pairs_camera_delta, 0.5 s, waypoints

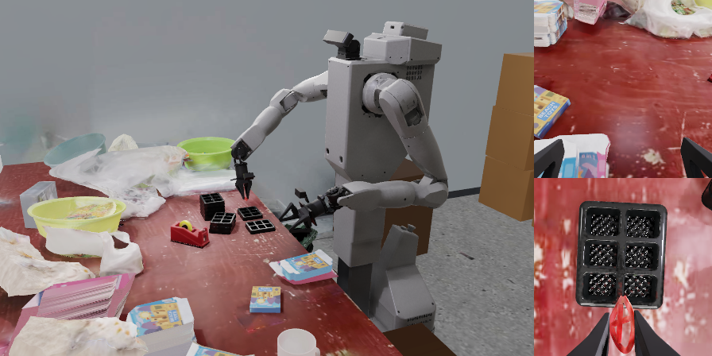R -100 87 2244, 15 99 -4, -93 13 -35, 18. L 72 166 1739, -87 45 -18, -35 -33 88, 89. Camera 920, 0 -94 -34

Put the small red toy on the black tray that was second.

R: position x=+18 y=+37 z=-26 rotation rx=-0.7 ry=-0.5 rz=-0.9 grip=-5 | L: position x=+0 y=+0 z=+0
